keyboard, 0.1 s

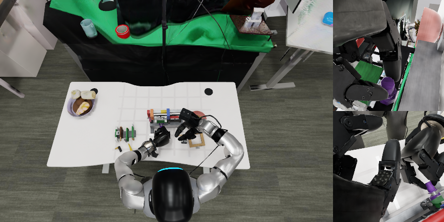R 44 875 257, -71 27 -65, -33 69 64, 22, tips -8 72 127, 1 104 125, -44 50 62. L -48 1001 346, -13 40 91, -98 -22 -5, 16, tips -14 -76 124, -12 -101 124, -52 -47 58. Camera 1077, -2 91 42, 100 2 0

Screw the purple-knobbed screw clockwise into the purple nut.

R> z6 L> i1 j4 x16
